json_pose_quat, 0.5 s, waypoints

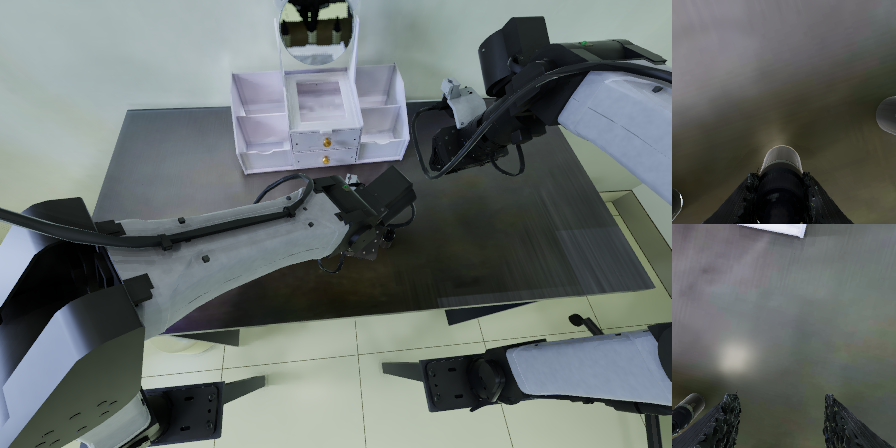R 363 -246 170, 34 7 -94, 21 -98 0, 44. L 269 -70 55, 31 -13 -94, -33 -95 2, 23. Camera 55 1 568, 44 -8 -90, -9 -99 4
{"right": {"position": [0.363, -0.246, 0.170], "rotation": [0.019, -0.979, -0.103, -0.174], "gripper": 0.044}, "left": {"position": [0.269, -0.070, 0.055], "rotation": [0.037, 0.973, -0.161, 0.163], "gripper": 0.023}}

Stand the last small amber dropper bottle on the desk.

{"right": {"position": [0.365, -0.244, 0.172], "rotation": [0.022, -0.979, -0.103, -0.173]}, "left": {"position": [0.271, -0.067, 0.057], "rotation": [0.030, 0.973, -0.150, 0.173], "gripper": 0.016}}
